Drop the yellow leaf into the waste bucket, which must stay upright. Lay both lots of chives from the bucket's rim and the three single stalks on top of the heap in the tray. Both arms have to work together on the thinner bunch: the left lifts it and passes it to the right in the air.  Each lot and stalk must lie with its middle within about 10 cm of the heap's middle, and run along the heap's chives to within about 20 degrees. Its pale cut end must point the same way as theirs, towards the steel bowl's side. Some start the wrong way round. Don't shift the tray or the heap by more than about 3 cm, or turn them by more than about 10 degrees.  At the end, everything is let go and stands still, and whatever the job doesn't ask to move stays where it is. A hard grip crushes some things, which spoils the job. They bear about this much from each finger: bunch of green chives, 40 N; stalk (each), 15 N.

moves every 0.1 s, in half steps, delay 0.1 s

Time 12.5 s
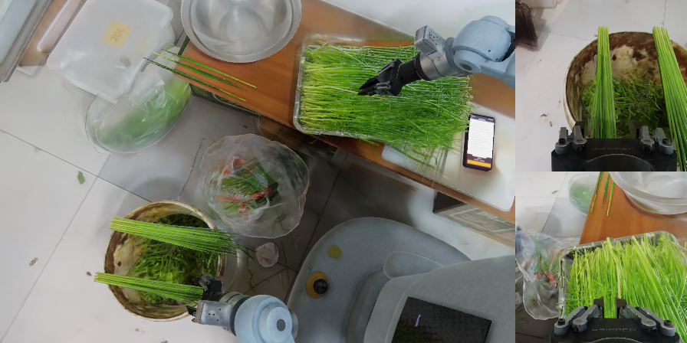C576 R568724362444582509527508596015e673623303 L462731234443582510516499599058e536682144

R517514515499500493500
R513510513
R512510511e493472526
R509508511499500496500e492466532
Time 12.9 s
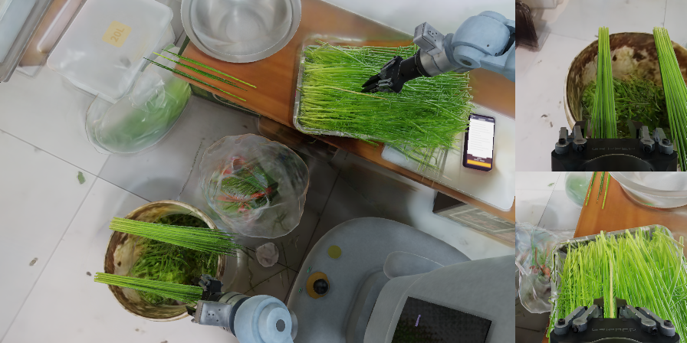C576 R570726365446584509527507596015e672619307 L462731234443582510517500599058e533681143

R513512510498500494500 Le475492491
R510508510 Le474490493
R508506507
Re497486512
